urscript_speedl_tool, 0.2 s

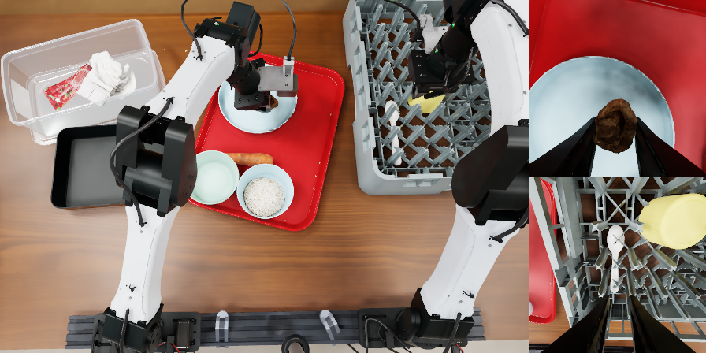R 307 629 371, 0 100 -2, 100 0 1, 22. L 4 732 410, 40 92 3, -2 4 -100, 37. Camera 789, 0 95 30, 100 0 0

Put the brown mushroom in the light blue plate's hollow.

speedl(in_tool([0.000, 0.000, 0.000, 0.00, 0.00, 0.00]), a=5) # right
rq_move(194) # right
speedl(in_tool([-0.003, 0.003, 0.008, -0.02, 0.01, -0.01]), a=5) # left
rq_move(160) # left
